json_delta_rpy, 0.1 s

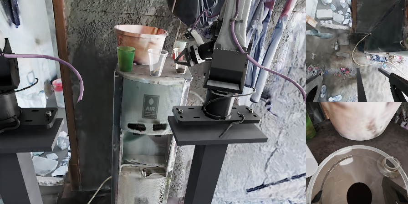R 386 -249 49, 60 64 -48, 72 -69 -2, 62. L 277 271 300, 47 -2 -88, 0 -100 2, 90. Camera -412 0 279, 87 -16 -46, -15 -99 7

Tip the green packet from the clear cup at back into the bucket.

{"right": {"position": {"x": -0.3, "y": -0.6, "z": -4.7}, "rotation": {"roll": 0.1, "pitch": 0.1, "yaw": -0.2}, "grip": 0.63}}
